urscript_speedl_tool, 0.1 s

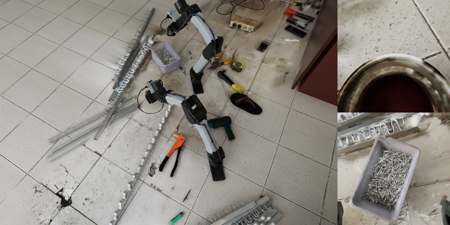R 30 964 1251, -45 82 35, 62 1 78, 97. L -123 1237 923, -47 68 56, 77 0 64, 73. Camera 1282, 0 85 53, 100 0 0

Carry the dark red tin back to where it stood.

speedl(in_tool([0.000, 0.000, 0.000, 0.00, 0.00, 0.00]), a=5) # right
rq_move(0) # right
speedl(in_tool([0.053, -0.044, -0.134, 0.06, 0.01, -0.07]), a=5) # left
rq_move(80) # left
